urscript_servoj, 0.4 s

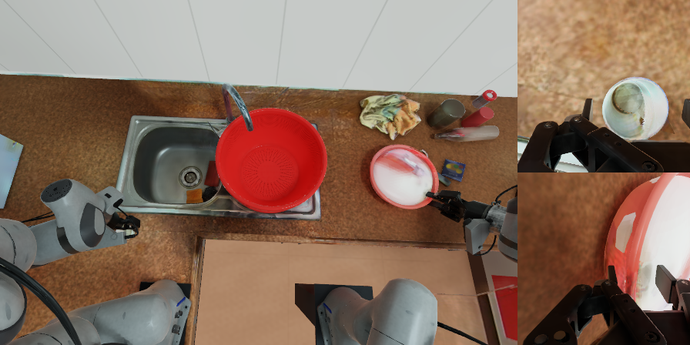R joints 67 -40 -125 -131 17 139 -33, 381 -623 69, 49 53 -69, 48 50 72, 45. L joints 15 -4 21 -169 14 155 8, 222 473 36, -20 -2 -98, -22 98 2, 88. Camera 154 2 950, 32 0 -95, 4 -100 1
servoj([1.1705, -0.6926, -2.1744, -2.2788, 0.2908, 2.4232, -0.5724]) # right
rq_move(125) # right
servoj([0.2593, -0.0632, 0.3648, -2.9486, 0.2461, 2.6995, 0.1458]) # left
rq_move(0) # left

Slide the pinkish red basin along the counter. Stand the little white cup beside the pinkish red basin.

servoj([1.1680, -0.6895, -2.1720, -2.3002, 0.2903, 2.4610, -0.5733]) # right
rq_move(126) # right
servoj([0.2568, -0.0715, 0.3669, -2.9610, 0.2075, 2.7059, 0.1909]) # left
